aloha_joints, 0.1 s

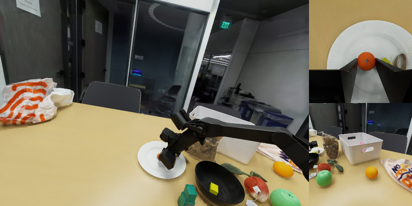R joints 40 141 121 -39 -9 -15, 438 406 43, 28 44 -85, 85 -53 0, 31. Camera 7 562 431, 93 -16 -32, -11 -98 19
[0.700, 2.469, 2.110, -0.684, -0.165, -0.269, 0.36]

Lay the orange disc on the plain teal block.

[0.740, 2.193, 1.779, -0.623, -0.133, -0.234, 0.00]
